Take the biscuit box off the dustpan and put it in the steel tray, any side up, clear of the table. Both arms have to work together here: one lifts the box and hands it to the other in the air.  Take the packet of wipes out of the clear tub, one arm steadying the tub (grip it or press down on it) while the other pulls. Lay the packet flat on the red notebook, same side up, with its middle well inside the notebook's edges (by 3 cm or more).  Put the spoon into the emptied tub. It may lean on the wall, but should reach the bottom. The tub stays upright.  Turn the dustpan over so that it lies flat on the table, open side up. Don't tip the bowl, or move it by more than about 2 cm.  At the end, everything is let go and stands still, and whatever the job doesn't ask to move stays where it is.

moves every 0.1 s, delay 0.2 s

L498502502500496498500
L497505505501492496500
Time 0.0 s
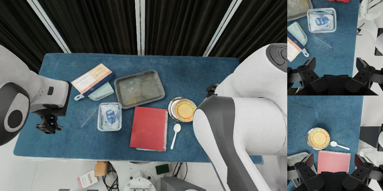C567 R557637289500600501500501400085e556554170 L434641289502600496498496400085e430553174

L493512512502484492500
L490518517503477489500
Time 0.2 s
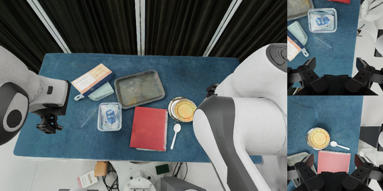C567 R557637289500600501500501400085e556554170 L433641290505600497504496400085e430552175

L487522522503472485494
L486523523503468484494
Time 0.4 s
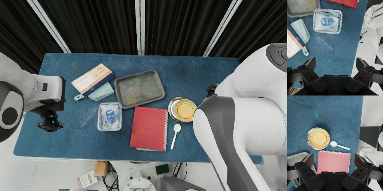C567 R557637289500600501500501400085e556554170 L432644293511599499517497401085e431552176

L486523524501468483493
L487523524501469482500
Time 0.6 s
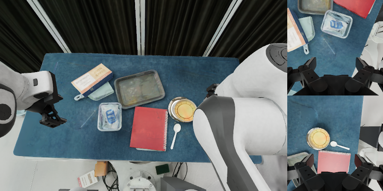C567 R557637289500600501500501400085e556554170 L428649299525597507544495411079e430550182

L487523525500469481500
L486523525499470480500
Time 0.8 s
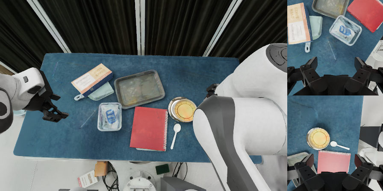C567 R557637289500600501500501400085e556554170 L425654304535593514563487424076e429548188

L487523526497471479500
L485522528497471478500
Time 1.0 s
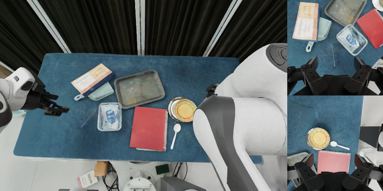C567 R557637289500600501500501400085e556554170 L423658307542589520574479436076e427547194

L485523527496472478500
L486523526496473477500
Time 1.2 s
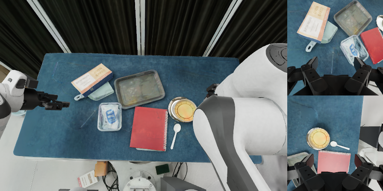C567 R557637289500600501500501400085e556554170 L419664314552580530583461461076e424546205

L486522526495474475500
L485522527495475475500
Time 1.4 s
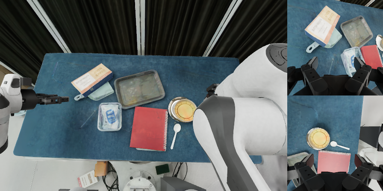C567 R557637289500600501500501400085e556554170 L416669318558572539581445480076e423546216

L484522526494476474500
L484521526494477473500
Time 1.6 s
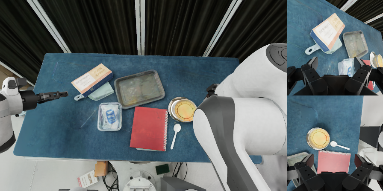C567 R557637289500600501500501400085e556554170 L413673324562562547571430499076e421548227

L485519523495480475500
L486518521495482478500
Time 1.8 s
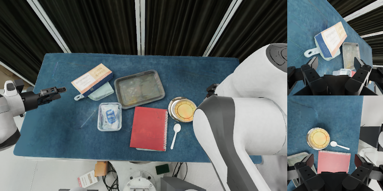C567 R557637289500600501500501400085e556554170 L410678329565552556554417514076e420552239

L492511515497488485500
L495507510498493491500
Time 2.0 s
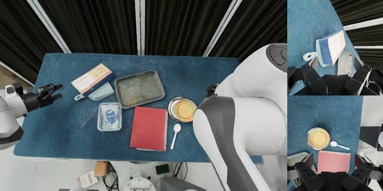C567 R557637289500600501500501400085e556554170 L407682333565544563537410525076e418556247

L497502505499497496500
L498501502
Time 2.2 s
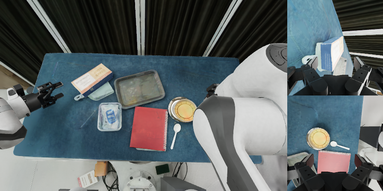C567 R557637289500600501500501400085e556554170 L406683335564540565529408528076e417558251

hold
hold
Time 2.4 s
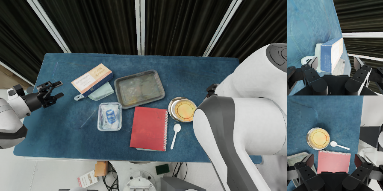C567 R557637289500600501500501400085e556554170 L405683335564540566528408528076e417559251

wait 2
L503506504
L505510507
L512521514500499500500
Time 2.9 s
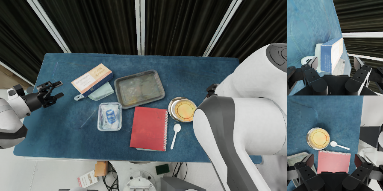C567 R557637289500600501500501400085e556554170 L405684335564540566528408528076e417559252

L515526519
L518526521
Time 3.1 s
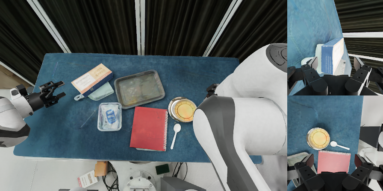C567 R557637289500600501500501400085e556554170 L408687338564539566528408528076e417561256

L516520522
L512510517
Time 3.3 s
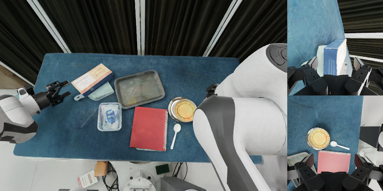C567 R557637289500600501500501400085e556554170 L412694342564539566528408528076e418565260

L510507512
L504503506500499500460
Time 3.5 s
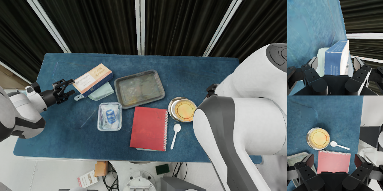C567 R557637289500600501500501400085e556554170 L415696346564539566528408528076e419567263

L500502502500499500460
L499500500500499500460
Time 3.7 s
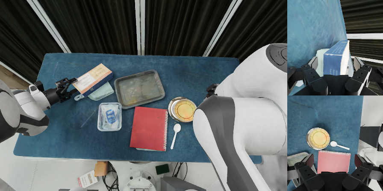C567 R557637289500600501500501400085e556554170 L417697347564539566527408528073e419568264

L500500500500500500460
L500500500500500500460
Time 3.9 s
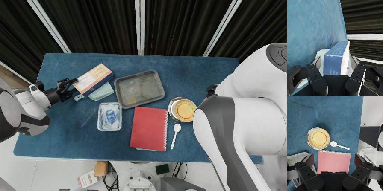C567 R557637289500600501500501400085e556554170 L416697347563539567527408528058e419568264

L500500500500500500460
L500500500500500500460
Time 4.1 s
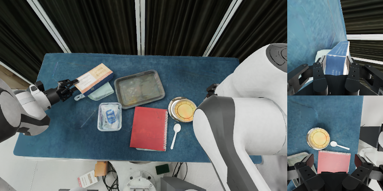C567 R557637289500600501500501400085e556554170 L416697347563539567527408528042e419568264

L500500500500500500461
R494501504 L500492500500500500461
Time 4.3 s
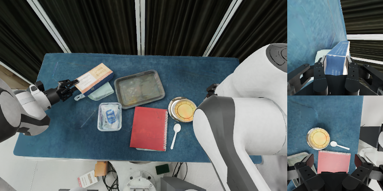C567 R557637289500600501500501400085e556554170 L416697347563539567527408528040e419568264

R489502507 L500484500
R474505517 L503469500502502501490
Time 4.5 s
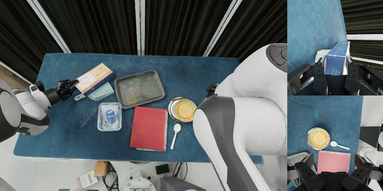C567 R557637290501600501501501400085e556553170 L416697347563539567527408528039e419568264

R464508524499502500500 L505461499504504503490
R451510531 L513467500512510506490
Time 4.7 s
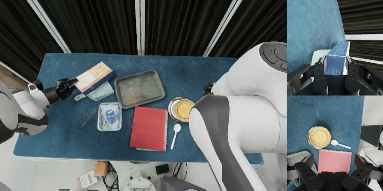C567 R552638292500600502501502400085e556552174 L417691348564539567528408526039e420564260

R447510534499502500500 L520477501518515508490
R444509536500503501500 L525489502522518508490
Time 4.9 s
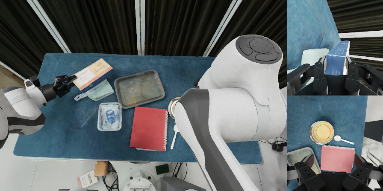C567 R542640299501600501499501400085e555549182 L419682348566536566534408517039e420561256

R445510537 L524491504524519509490
R445511537499502500500 L524489505525519509490
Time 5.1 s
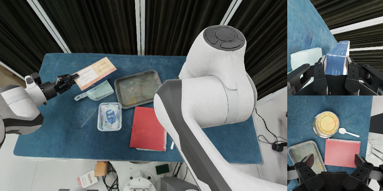C567 R530642306500600501497501400085e553546193 L425680348573530561541409496039e420561257

R444511537499503500500 L524489504525518509490
R444509537 L525489503526517508490
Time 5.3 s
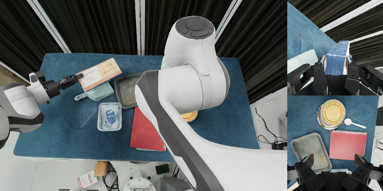C567 R518645314500600501496501400085e551545204 L430678349580524555545415472039e420563259

R445509537500502500500 L525489503527516506490
R446510536 L524490504528515505490
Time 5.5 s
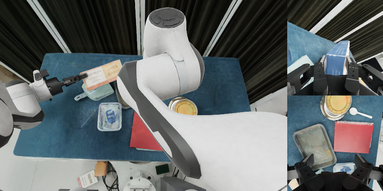C567 R506647322499600501495500400085e549546216 L436675350585519549545426450039e420565261

R446511537499502499500 L524490504528515505490
R454509532499503499500 L524489504528515505490
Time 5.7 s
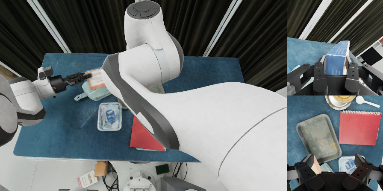C567 R495649329499600501494501400085e546549227 L441673350590512542541440431039e420567263

R460506528 L524489504529514504490
R475503518 L523490503528513502490
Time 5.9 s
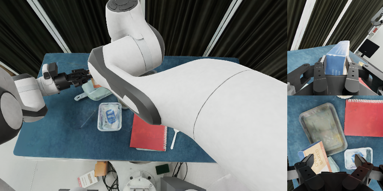C567 R484651336499600500492500400085e544552238 L447670351594508534534459415039e420569266

R483503511 L523491503527513502490
R495501505 L515493503520510502490
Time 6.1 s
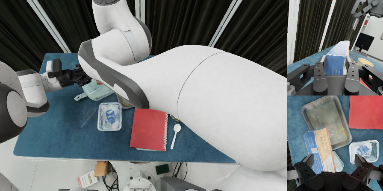C567 R477652341499600500491500400085e541556244 L452668351597503526526479406039e421571268

R499500502 L509494503513506501490
L503497499506503500490
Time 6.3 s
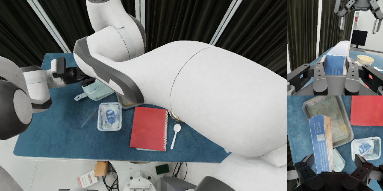C567 R476653342499600500491500400085e541557246 L456667352598501520520492402039e421573269

hold
hold
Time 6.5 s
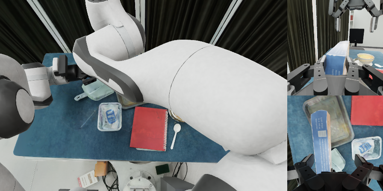C567 R476652342499600500491500400085e540557246 L457666352599500516516500401039e421574270

hold
hold
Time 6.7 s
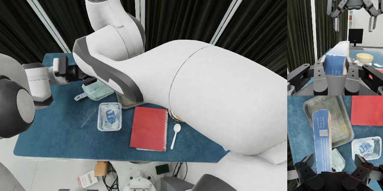C567 R476653342500600500491500400085e540557246 L457666352599500516516500401039e421574270

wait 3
R501504505
R502508509500500501500
R504519518499498502500
R505526524499497502500
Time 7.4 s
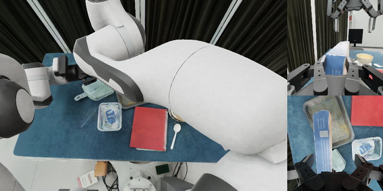C567 R477654343500600500491500400085e540558248 L457666352599500516516500401039e421574270

R503532519
R500532510
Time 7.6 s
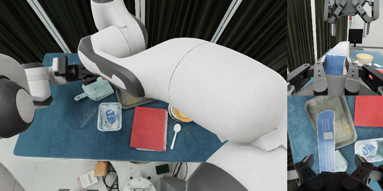C567 R478658346499600499492499400085e540560250 L457666352599500516516500401039e421574270

R497524501
R499517501
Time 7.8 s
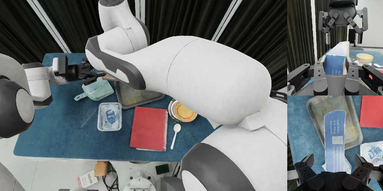C567 R479666350498600498493498400085e540563255 L457666352599500516516500401039e421574270

R500507501500500501460
R500502501500500501460
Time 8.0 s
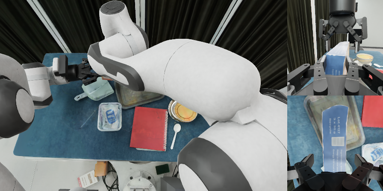C567 R478670350498600498493498400085e539564256 L457666352599500516516500401039e421574270

R499499500500500501460
R499500500500499500460
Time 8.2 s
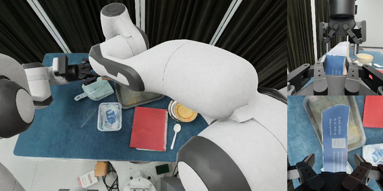C567 R479671350498600499493498400077e539565257 L457666352599500516516500401039e421574270

R499500500500499500460
R499500500500500500460
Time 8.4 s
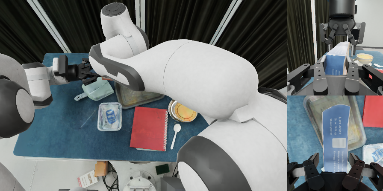C567 R479670350498600499494498400055e539565257 L457666352599500516516500401039e421574270

R500500500500500500460
R500500500500500500460
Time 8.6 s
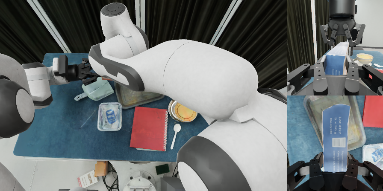C567 R478670350498600499494498400040e539565257 L457666352599500516516500401039e421574270

R500500500500500500461
R500500500500500500461
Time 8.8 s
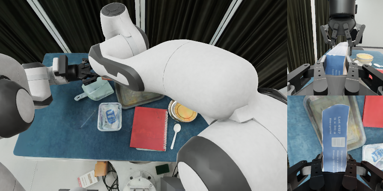C567 R478670350498600499494498400039e539565257 L457666352599500516516500401039e421574270

R500501500500500500461 L500500500500499500540
L500500500500499500540
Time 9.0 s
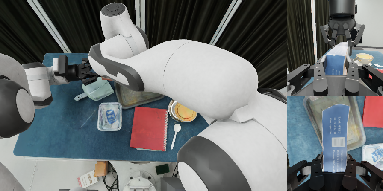C567 R478670350498600499494498400039e539565257 L457666352599500516516500401039e421574270

L500500500500499500540
L500501500500500500533
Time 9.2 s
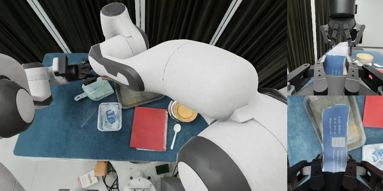C567 R478671350498600498494498400039e539565257 L457666352599499516516500401047e421574270

L493501500500500500524
L486501498500500500514
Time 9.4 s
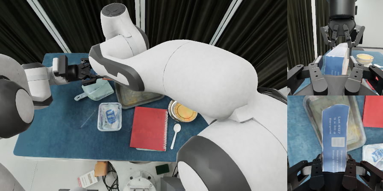C567 R478671350498600498494498400037e539565257 L457665352599499516516500401066e421574270

L476503494499501502500
L471505491499502504500
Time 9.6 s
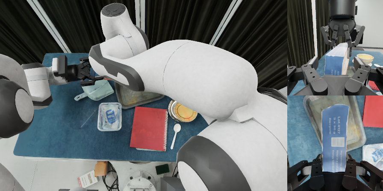C567 R478671350498600498494498400038e539565257 L455665351599500517517500401080e420574270

R505503499501498500490 L480510486496504510486
R510506498502495500490 L492515481494506515486
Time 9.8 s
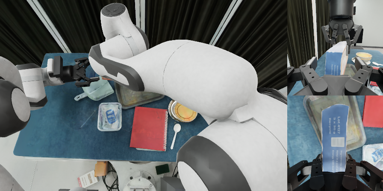C567 R478671350498600499494498400038e539565257 L449667350599503516516500401080e418574270

R523516495503489500490 L509522475491508524468
R532522493505484500490 L518527470488509530477
